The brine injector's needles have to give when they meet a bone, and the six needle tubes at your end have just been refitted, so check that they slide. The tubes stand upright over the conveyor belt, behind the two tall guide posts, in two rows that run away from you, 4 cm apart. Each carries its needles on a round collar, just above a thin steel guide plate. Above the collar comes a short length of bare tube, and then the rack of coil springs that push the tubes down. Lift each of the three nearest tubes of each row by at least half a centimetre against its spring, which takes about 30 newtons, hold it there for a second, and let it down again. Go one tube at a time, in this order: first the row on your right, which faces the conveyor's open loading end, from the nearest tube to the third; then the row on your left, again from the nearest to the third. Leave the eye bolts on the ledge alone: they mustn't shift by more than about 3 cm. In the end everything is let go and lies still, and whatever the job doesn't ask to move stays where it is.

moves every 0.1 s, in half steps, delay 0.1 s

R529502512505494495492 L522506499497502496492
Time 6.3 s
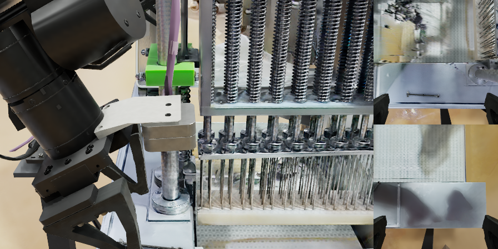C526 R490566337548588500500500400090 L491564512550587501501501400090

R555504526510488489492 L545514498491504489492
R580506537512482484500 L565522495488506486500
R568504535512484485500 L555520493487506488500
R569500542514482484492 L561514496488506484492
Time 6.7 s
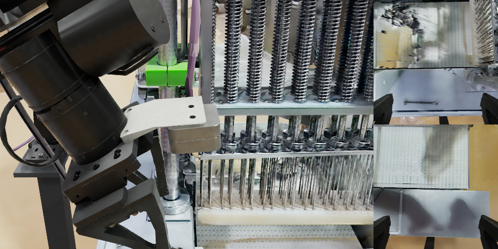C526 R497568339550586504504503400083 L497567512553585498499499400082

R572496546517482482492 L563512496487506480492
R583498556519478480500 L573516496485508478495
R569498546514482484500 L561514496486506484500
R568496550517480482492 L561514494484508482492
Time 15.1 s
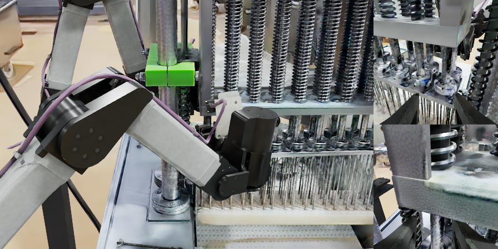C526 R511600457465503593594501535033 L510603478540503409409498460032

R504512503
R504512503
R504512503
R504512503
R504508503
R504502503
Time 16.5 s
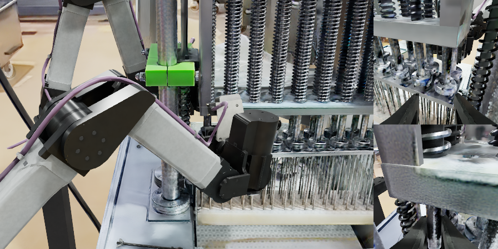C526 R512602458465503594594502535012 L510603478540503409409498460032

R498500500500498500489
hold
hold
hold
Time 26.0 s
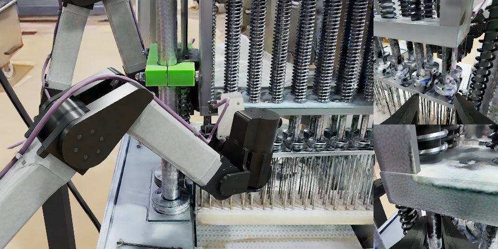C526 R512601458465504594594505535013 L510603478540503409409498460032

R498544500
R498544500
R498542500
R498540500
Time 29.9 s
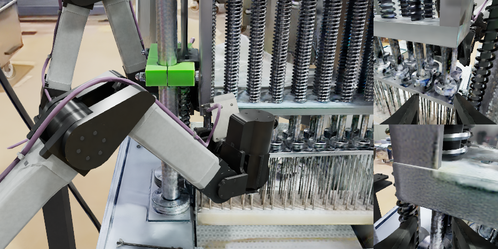C526 R511603458464503593593496536032 L510603478540503409409498460032

R550482428497518510500
R542472445499514506500
R537462467500510502500
R533458480502506502500
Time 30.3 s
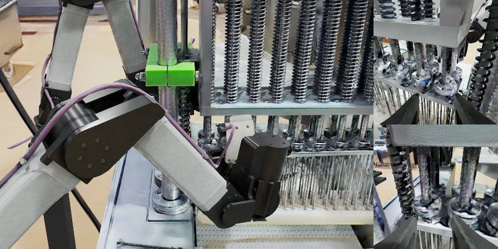C526 R518608448473504596596502527032 L510603478540503409409498460032

R534456486
R538454489502504498500
R536464487
R530478488499504504500
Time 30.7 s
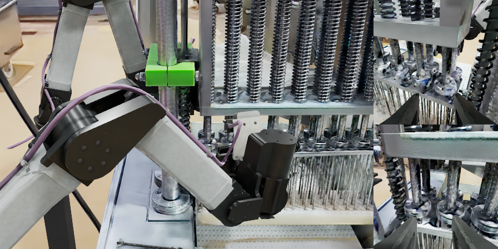C526 R522604447475503597597500525032 L510603478540503409409498460032

R525484491499504506500
R527488496499502506500
R529492498499502508500
R527496498499502508500
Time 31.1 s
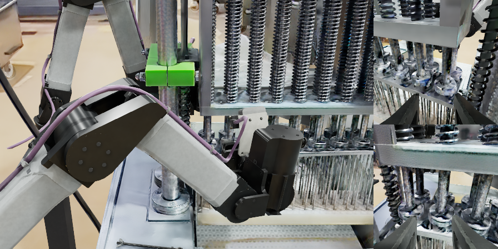C526 R524602447476503597597498524032 L510603478540503409409498460032

R519498494497502510500
R515496492497502510500
R513494492497502508500
R513492492499502506500
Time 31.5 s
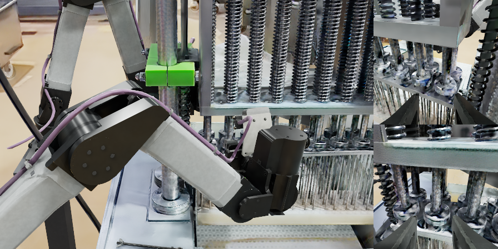C526 R525603447476503597597500524032 L510603478540503409409498460032

R513490492
R511490493
R506494497
hold
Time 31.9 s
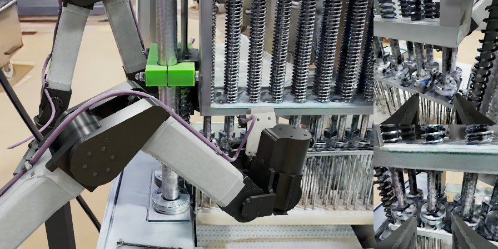C526 R527602446477503597597501523032 L510603478540503409409498460032

hold
hold
R491502519500494500500
R485500536500490500500
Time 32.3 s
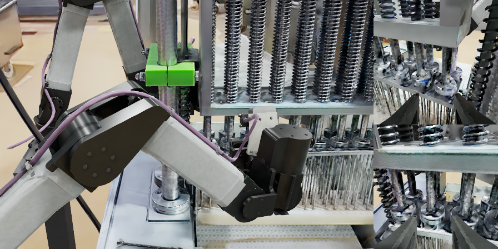C526 R527602446477503597597503523032 L510603478540503409409498460032

R486500532500492500500
R479502537500490502500
R475506539498490502500
R477506539498490502500
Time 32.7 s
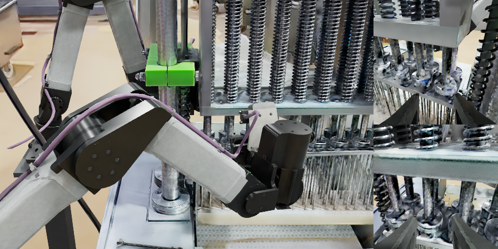C526 R527601450475503597597501525032 L510603478540503409409498460032

R477504535498490502500
R482504526500492502500
R485506522500494502500
R485508520500494502500
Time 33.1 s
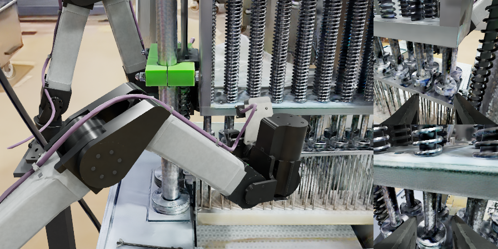C526 R526601454472503596596502528032 L510603478540503409409498460032

R483504522500494500500
R482498526500492498500
R482498526500492498500
R485500518
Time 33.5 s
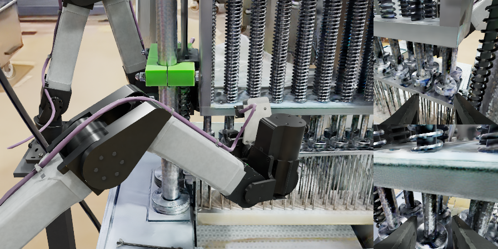C526 R525602456470503595595502530032 L510603478540503409409498460032

R486506512
R487508508
R489506507
R487504506
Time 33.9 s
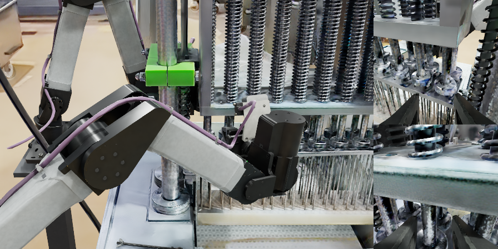C526 R525602457470503595595502530032 L510603478540503409409498460032

R487504506
R489504507
R491502505
R496502503
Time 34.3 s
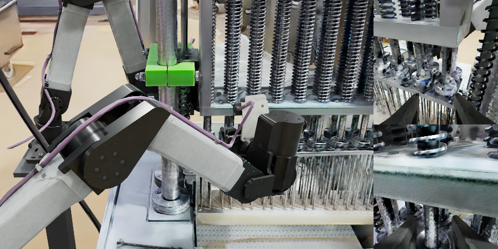C526 R524602458468503595595502531032 L510603478540503409409498460032

hold
hold
R500500498500502500468
R502498498500502500468
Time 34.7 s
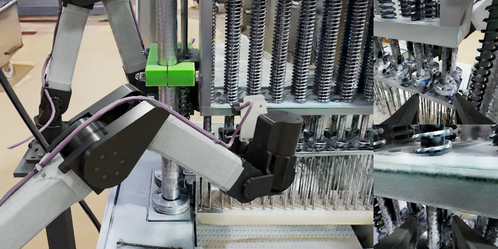C526 R523602458468503595595503532023 L510603478540503409409498460032

R500498498500500500487
R500498498500500500488
R500498498500500500488
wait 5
R500480500502500498490
R500462502506500499490
R500462502506500497490
R500462502506500497490
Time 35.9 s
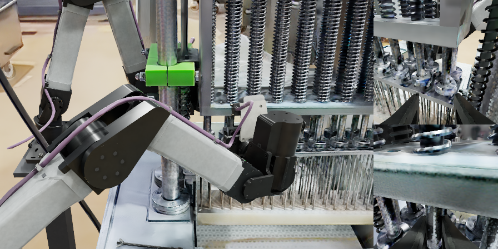C526 R523602458468503595595503532013 L510603478540503409409498460032

R502462502504500497490
R500462502504500497490
R502462502504500497490
R502460502506500497490
R502460502506500497490
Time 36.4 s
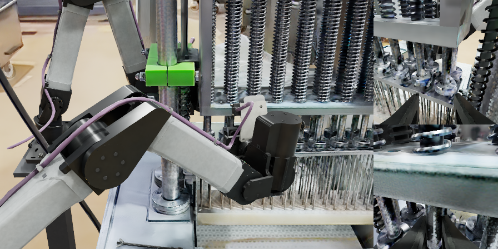C526 R523602458468502595595503532013 L510603478540503409409498460032

R502460502504500497490
R500460502504500497490
R502460502505500495490
R502460502505500495490
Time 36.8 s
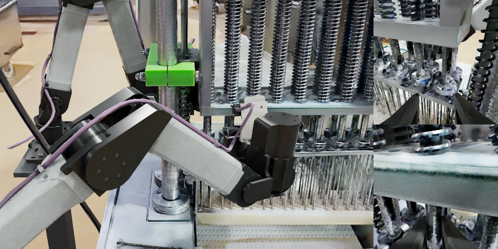C526 R523602458468502595595503532013 L510603478540503409409498460032

R502462502505500495490
R502462502505500495490
R502462502505500495490
R502464502505500495490
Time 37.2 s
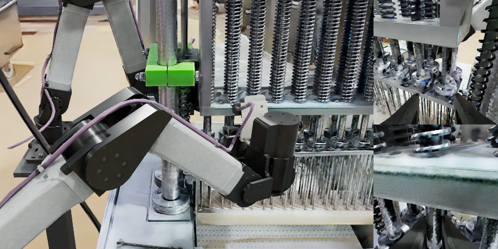C526 R523602458468501595595503532013 L510603478540503409409498460032

R502464502505500495490
R502466502505500495490
R502468500505500495490
R502470500503500494490
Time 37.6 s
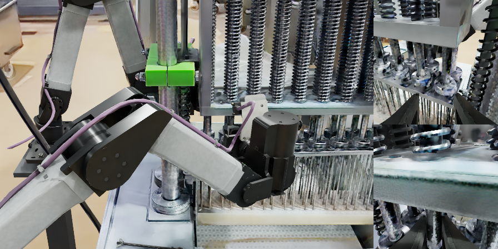C526 R523601458467501595595504532013 L510603478540503409409498460032

R502470502503500494490
R502472502503500494490
R502472502503500494490
R502472500503500494490
R502474502503500494490
R502474502503500494490
R502474500503502494490
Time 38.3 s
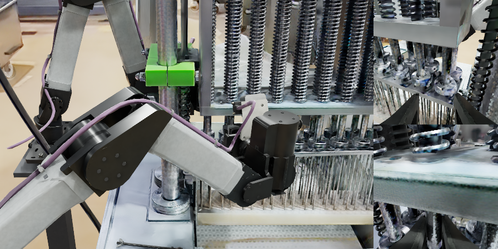C526 R523601458467501594594504533013 L510603478540503409409498460032

R502474500503502494490
R500476500503500494490
R500474500503500494490
R500476500503500494490
R500476500503500494490
R500476500503500494490
R500476500503502494490
R502476500503502494490
R500476500503500494490
R498450500510500485490
R498424500517500476490
R496408499520500470490
R494394497523500465490
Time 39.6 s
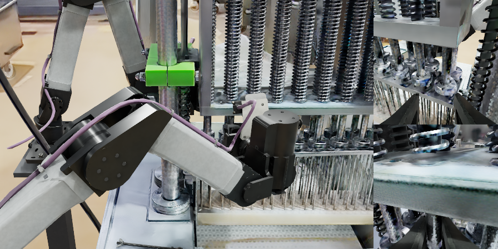C526 R523601458467501594594505533014 L510603478540503409409498460032

R494398497523500465490
R494400497523500465490
R496414497520500468490
R496426499518500472490
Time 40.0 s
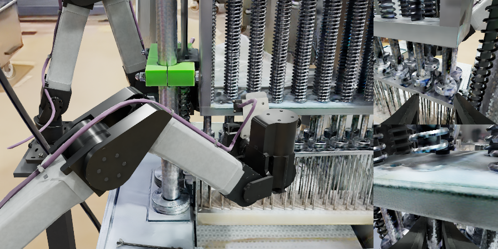C526 R523600458467500594594505533014 L510603478540503409409498460032

R496434499515500476490
R496440499513500478490
R498446500513500480490
R498452500511500481490
R498458500510500483490
R498464500508500485490
R500468500508500487490
R500468500508500487490
R498466500508500487490
R500466500508500487490
R498466500508500487490
R500466500508500487490
R500466500508500487490
R498466500508500487490
R498466500508500487490
R500466500508500487490
R500466500508500487490
R500466500508500487490
R500466500508500487490
R498466500508500487490
R500484500506500489490
R500500500501500492490
R500510500499500494490
R500516500499500494490
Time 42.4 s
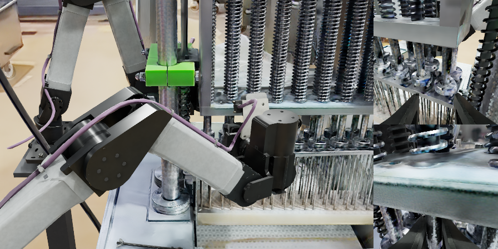C526 R523601458467501594594506533014 L510603478540503409409498460032

R498514500
R498520500499500496490
R498526500
R498530500497500496490
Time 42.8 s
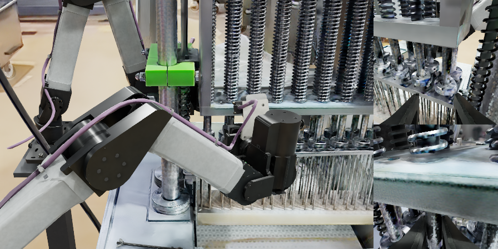C526 R523601458467501594594506533014 L510603478540503409409498460032

R496536499497500496490
R496540499497502496490
R496544497497502496490
R496544499
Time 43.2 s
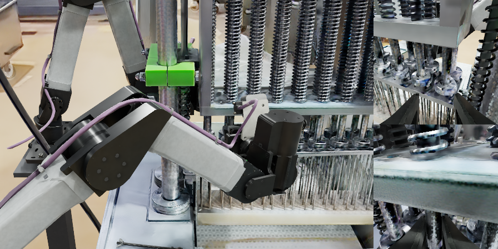C526 R523602458466502594594506534014 L510603478540503409409498460032

R496542499
R496542497
R496542497
R496542497
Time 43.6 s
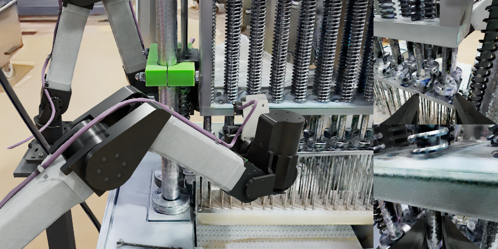C526 R523602458466502594594505534014 L510603478540503409409498460032

R496540499
R496538499
R496538497
R496536499
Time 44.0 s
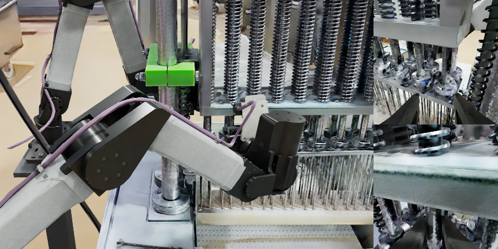C526 R523602458466503594594504534013 L510603478540503409409498460032

R496536497
R496534497
R496534497
R496534499
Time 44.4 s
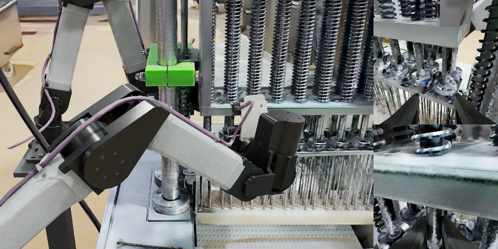C526 R523602458467503594594503533013 L510603478540503409409498460032

R496532497
R496532497
R496532499
R496530497
R496530497
R496530497
R496528499
R496528499
R496528497
R498528500
R498526500
R498526500
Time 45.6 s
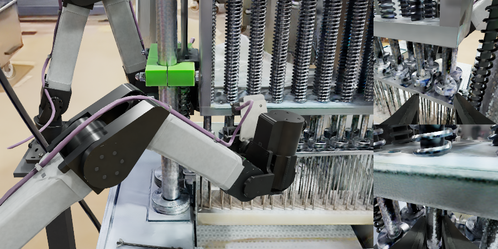C526 R523602458468503595595502532013 L510603478540503409409498460032

R498526500
R498526500
R498526500
R498526500
R498526500
R498526500
R498526500
R498526500
R500512498
R502498498500502502490
R502498498500502502520
R500500498500502502520
R502498498499500504516
R504492499496500512500
R506492501494502515500
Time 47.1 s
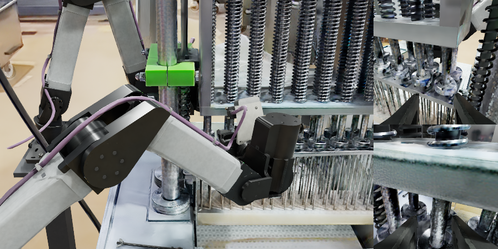C526 R522603458467503594594495533032 L510603478540503409409498460032

R506494501494502517500
R515494476494506517500
R523494451494512515500
R537494434496516514500
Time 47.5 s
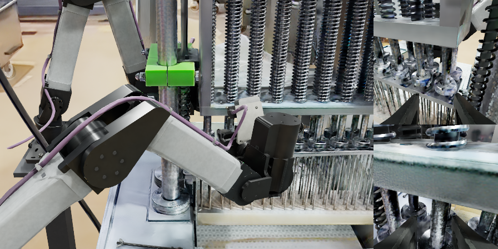C526 R522604458468503595595497532032 L510603478540503409409498460032

R546486426497518510500
R547482436499516508500
R542472455499512504500
R536468475502506502500
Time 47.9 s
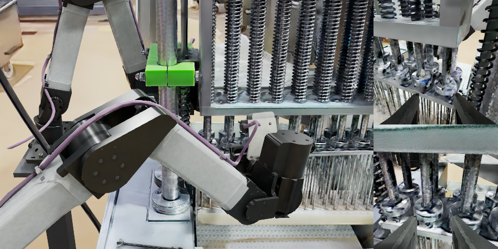C526 R528607448476504597597502524032 L510603478540503409409498460032

R537466483502506500500
R536468487
R532482484499504504500
R531498482497504510500
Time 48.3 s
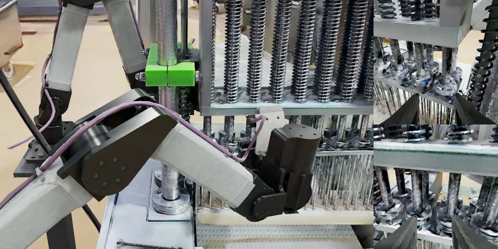C526 R532602448478503597597498523032 L510603478540503409409498460032

R530508484496504512500
R530512488496504512500
R529516492496502512500
R523516491496502512500
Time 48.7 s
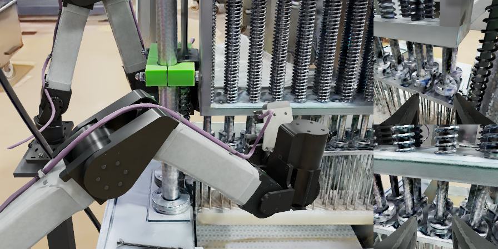C526 R535600447479502598598497521032 L510603478540503409409498460032

R520514489496502512500
R514512488497502510500
R514512488497502510500
R514510488497502510500
